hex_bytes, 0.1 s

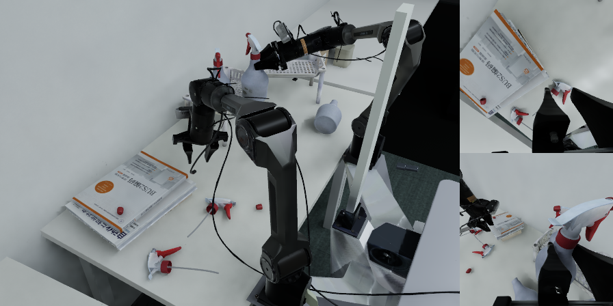R 85 548 1157, -94 32 -9, -13 -9 99, 32. L -86 677 845, -16 98 10, 96 14 25, 39. Camera 834, 0 62 79, 100 0 0

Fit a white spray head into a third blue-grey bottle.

8248EB8027437FC834FFF7C484586A7F87AA8DE99C
